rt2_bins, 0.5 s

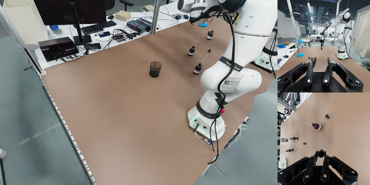R 366 -639 183, 17 52 -83, -3 -84 -54, 27. L 457 -57 396, -23 -95 -21, -97 23 1, 47. Camera -57 1143 755, 46 -46 -76, -63 -77 8

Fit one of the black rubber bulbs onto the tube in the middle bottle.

0 152 176 152 155 80 163 254 128 92 119 124 129 118 121
